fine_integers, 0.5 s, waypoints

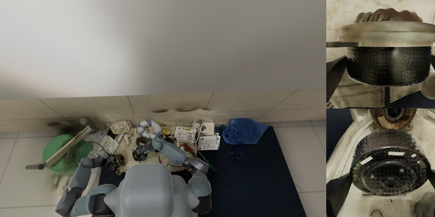R 312 160 100, -14 63 -76, 95 31 8, 93. L 278 332 43, 15 -66 -74, -94 -33 10, 100. Camera 32 -42 1548, 45 -3 -89, -4 -100 1
31183,15994,10024,-14643,-20884,-6301,9253,27787,33183,4280,20981,-14328,7262,9986

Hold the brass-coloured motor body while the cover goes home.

31162,15994,10032,-14637,-20888,-6284,7988,28058,33162,4472,20997,-14318,7289,7544
